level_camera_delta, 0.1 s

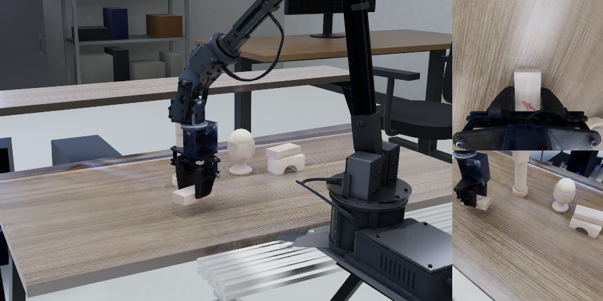R -48 308 865, 0 100 0, -71 0 71, 28. Camera 345, 0 28 96, 100 0 0

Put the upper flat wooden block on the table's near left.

R483503493500499501489
